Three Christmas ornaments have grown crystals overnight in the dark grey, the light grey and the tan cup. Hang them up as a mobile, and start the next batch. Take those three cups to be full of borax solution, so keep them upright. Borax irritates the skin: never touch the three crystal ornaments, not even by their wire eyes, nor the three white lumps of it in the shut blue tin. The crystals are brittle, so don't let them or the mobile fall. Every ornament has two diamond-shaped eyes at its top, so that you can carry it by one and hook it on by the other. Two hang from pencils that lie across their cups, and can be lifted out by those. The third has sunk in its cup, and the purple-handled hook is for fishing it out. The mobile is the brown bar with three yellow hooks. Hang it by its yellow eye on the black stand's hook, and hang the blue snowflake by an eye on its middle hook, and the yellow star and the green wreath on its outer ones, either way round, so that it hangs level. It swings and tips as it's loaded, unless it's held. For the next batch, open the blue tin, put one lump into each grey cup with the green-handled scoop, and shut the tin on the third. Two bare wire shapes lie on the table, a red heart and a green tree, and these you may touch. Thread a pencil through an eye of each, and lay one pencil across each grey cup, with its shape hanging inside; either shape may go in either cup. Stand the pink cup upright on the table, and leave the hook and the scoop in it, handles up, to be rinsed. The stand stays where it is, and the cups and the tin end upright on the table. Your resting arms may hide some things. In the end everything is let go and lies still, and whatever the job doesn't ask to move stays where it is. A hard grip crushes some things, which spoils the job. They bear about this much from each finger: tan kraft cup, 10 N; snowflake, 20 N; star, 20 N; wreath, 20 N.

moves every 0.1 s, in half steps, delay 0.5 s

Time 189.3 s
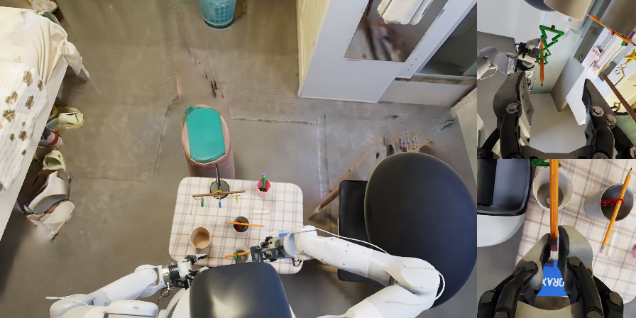C565 R524814291444583502482485597007e622725256 L478824280596505529472538588058e382755234

R506502501489512493494 L494494501
R510508499483518492494
R506504501489512495494
R506504503496508496494
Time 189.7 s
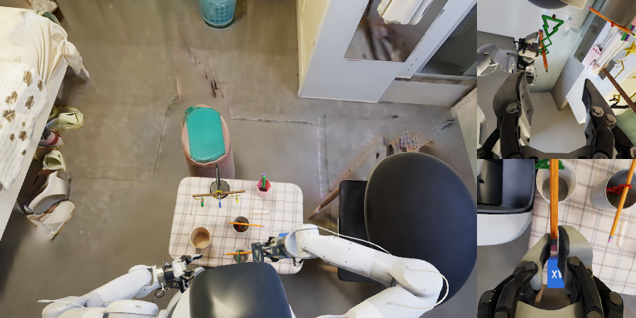C565 R527813290448585500490493599007e622724256 L473821280596505529472538588058e380752232

R506506499494506497494
R506504499
R504502502
hold
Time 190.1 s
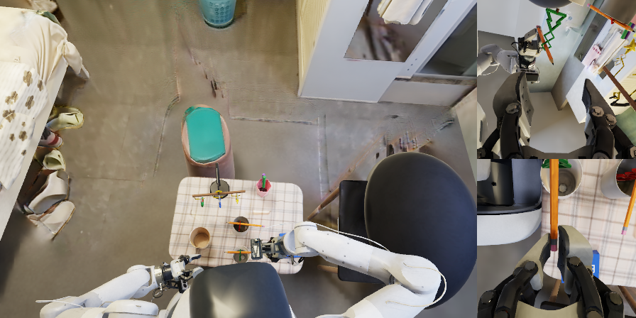C565 R528813289452587496499504600007e621723258 L473820280596504529472538588058e379751232

hold
hold
hold
R502506502
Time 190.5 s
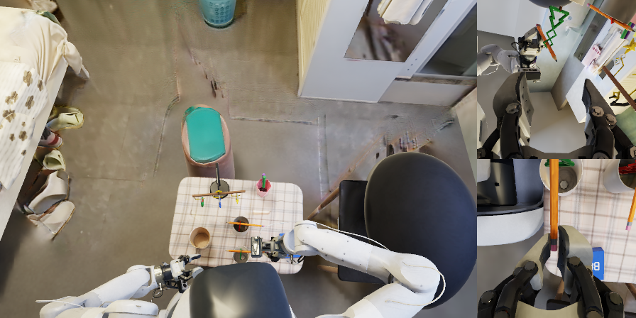C565 R529814289453588495502507600007e621723258 L472820280596504529472538588058e379751232

R504510502
R504522500
R502530498
R500542496
R500550498
R500552498
R498548498
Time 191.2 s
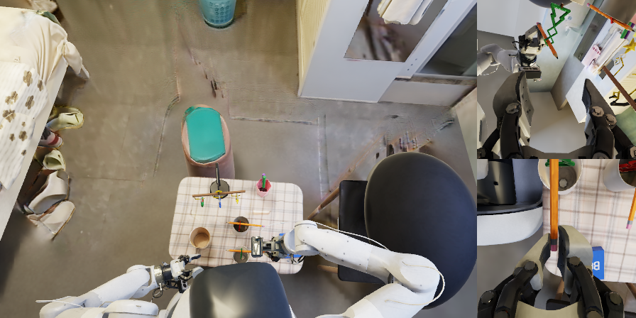C565 R529815290453588495502506600007e621723259 L472820280596504529472538588058e379751232

R498538496
R498530496
R498524498
R498522500
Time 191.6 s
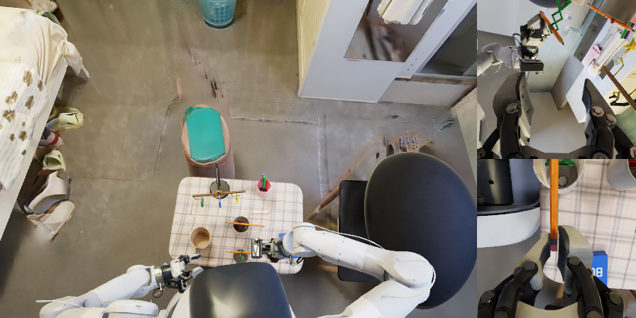C565 R529824290453588495502506600007e619726261 L472820280596504529472538588058e379751232

R498518500
R500516500
R500510500
R500510500
